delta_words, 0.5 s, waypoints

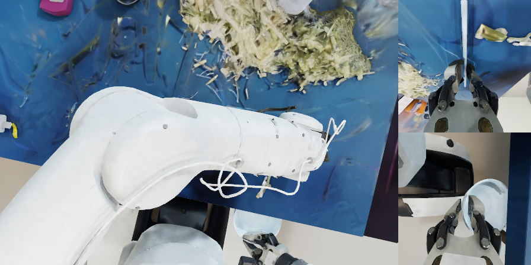R 161 914 -316, -59 75 30, 22 -20 95, 15. L 174 830 -44, -1 100 2, -28 2 -96, 6. Camera 855, 4 100 -4, 100 -4 0

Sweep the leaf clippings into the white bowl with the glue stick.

R right 0 close 15 L right 2 down 10 near 4 tipnear 1 close 5
